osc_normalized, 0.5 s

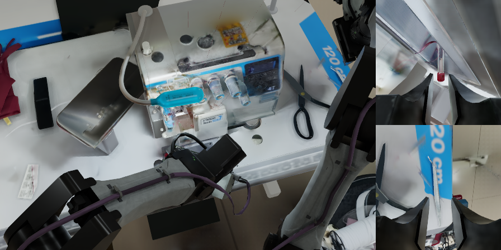R 394 -593 99, 39 -22 -89, -6 -97 22, 32. L 295 -111 16, 58 0 -81, -68 54 -49, 22. Camera -28 -64 779, 45 -13 -88, -27 -96 0

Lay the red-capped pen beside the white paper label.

[0.000, 0.000, 0.000, 0.000, 0.000, 0.000, 0.23, -0.024, 0.068, 0.120, -0.027, 0.000, 0.007, 1.00]
